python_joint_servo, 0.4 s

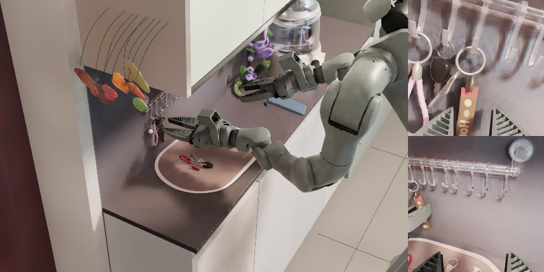R joints -96 -52 10 -136 46 -16 -12, 480 -217 192, 87 29 -41, 31 -95 0, 59. L joints 43 -7 38 -60 -17 -21 34, 659 -21 115, 99 1 -17, 5 -97 24, 34. Camera -296 1349 1327, 41 -68 -60, -86 -51 0
right.servo_j([-1.684, -0.905, 0.166, -2.366, 0.811, -0.273, -0.215])
right.gripper.move(0.059)
left.servo_j([0.748, -0.124, 0.659, -1.052, -0.297, -0.362, 0.589])
left.gripper.move(0.034)

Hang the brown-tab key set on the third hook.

right.gripper.move(0.060)
left.servo_j([0.798, -0.098, 0.671, -1.138, -0.285, -0.332, 0.611])
left.gripper.move(0.035)
